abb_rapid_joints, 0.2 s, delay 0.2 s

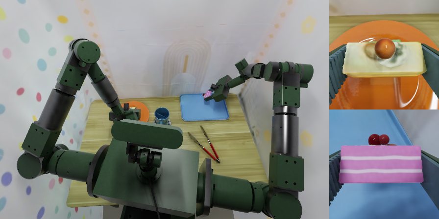R joints 22 90 87 64 -131 -52 70, 605 -215 76, 13 55 -83, 97 -24 0, 64. L joints 146 -108 49 124 -60 -65 19, 410 238 84, 71 14 -69, 19 -98 1, 65. Camera -122 -66 949, 55 10 -83, 17 -99 0
T_ROB_R: MoveAbsJ [22.0,89.9,86.6,64.1,-130.6,-51.8,69.7], vmax, fine, tool0;
T_ROB_R: g_MoveTo 64.4;
T_ROB_L: MoveAbsJ [145.7,-107.9,48.9,124.2,-59.7,-65.1,18.7], vmax, fine, tool0;
T_ROB_L: g_MoveTo 65.5;

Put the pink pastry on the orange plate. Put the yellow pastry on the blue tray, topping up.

T_ROB_R: MoveAbsJ [23.1,90.1,86.5,64.2,-130.7,-52.2,70.0], vmax, fine, tool0;
T_ROB_R: g_MoveTo 54.1;
T_ROB_L: MoveAbsJ [145.8,-107.8,49.1,124.1,-59.3,-65.1,18.7], vmax, fine, tool0;
T_ROB_L: g_MoveTo 45.7;
